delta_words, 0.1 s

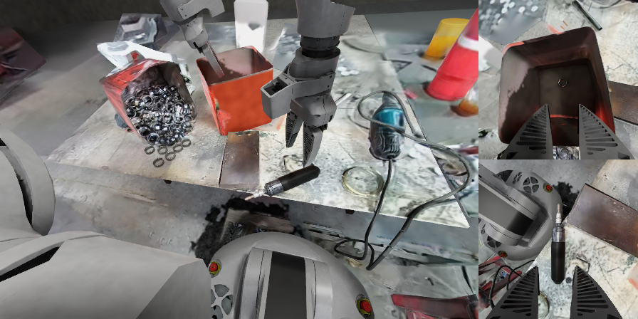R 112 371 336, 0 100 -1, -39 1 92, 65. L -102 282 670, 25 92 29, 24 23 -94, 52. Base. Head 15 50. Camera 519, -8 75 66, 99 10 0

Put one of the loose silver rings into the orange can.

R right 2 up 26 away 2 tipaway 0 open 2 L left 24 up 27 near 30 ccw 2 open 2 B500500500
